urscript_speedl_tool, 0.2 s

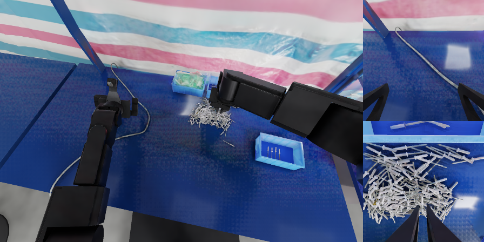R 156 540 364, 0 100 -1, 97 0 -25, 10. L -233 507 393, -6 52 85, 99 13 -1, 99. Base. Camera 584, 1 86 50, 100 -1 0

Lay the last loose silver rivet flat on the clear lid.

speedl(in_tool([0.000, -0.004, 0.028, 0.01, 0.03, 0.01]), a=5) # right
rq_move(230) # right
speedl(in_tool([0.000, 0.000, 0.000, 0.00, 0.00, 0.00]), a=5) # left
rq_move(2) # left
set_base([0.000, 0.000, 0.00])
